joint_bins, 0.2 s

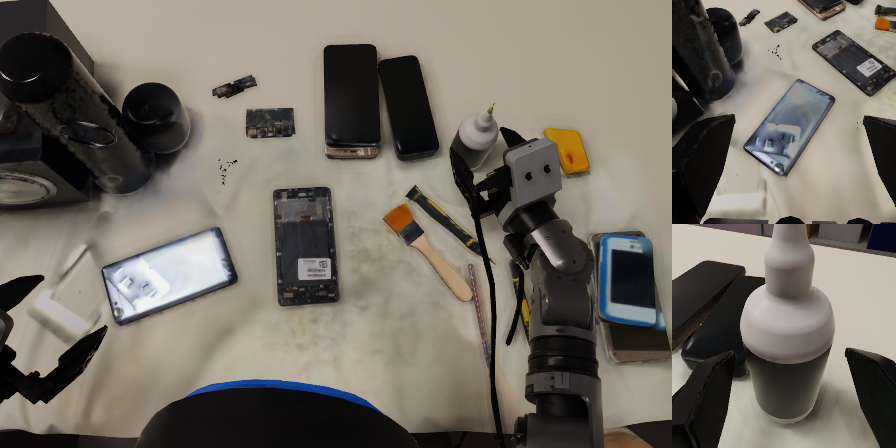R joints -27 -19 -4 28 14 0 31, 389 -159 50, 86 43 -26, 45 -89 0, 62. L joints 20 37 71 -55 -25 68 -75, 158 232 170, 70 -44 -55, -53 -85 1, 73. Camera 105 -10 703, 27 2 -96, 7 -100 0

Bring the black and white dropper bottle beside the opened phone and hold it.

125 129 128 133 128 127 128 66 132 126 118 136 122 104 126 203
